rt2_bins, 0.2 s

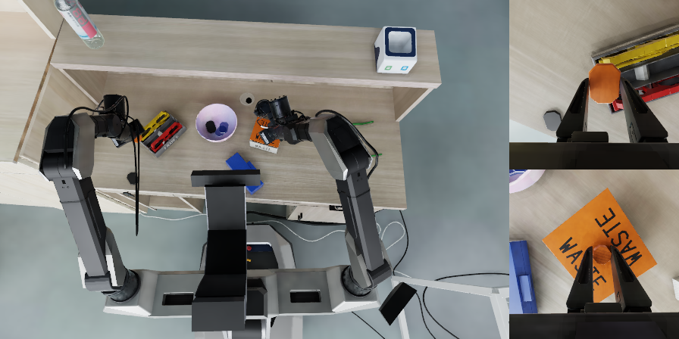R 463 -97 85, 42 30 -86, 57 -82 0, 18. L 454 371 86, 32 9 -94, 50 -86 9, 33. Camera 30 -49 1002, 30 0 -95, -2 -100 -1

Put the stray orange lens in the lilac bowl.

0 128 128 128 128 128 128 255 132 105 132 127 125 115 255
